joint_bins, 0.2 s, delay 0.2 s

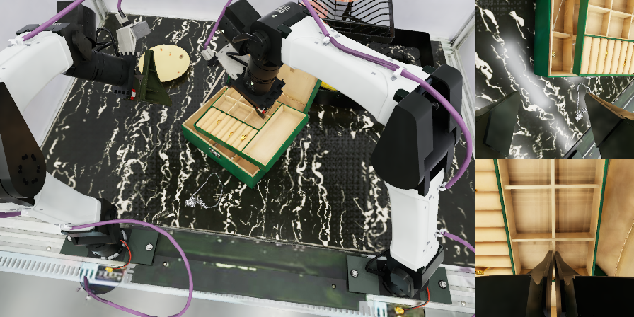R joints 48 120 113 -67 2 -11, 302 8 127, 21 17 -96, 84 -53 9, 3. L joints 10 84 62 -46 47 18, 300 243 142, 38 -67 -64, -42 -74 52, 76. Camera -121 8 679, 47 6 -88, 12 -99 0

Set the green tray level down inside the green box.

128 128 128 128 128 128 0 128 128 128 127 128 129 232
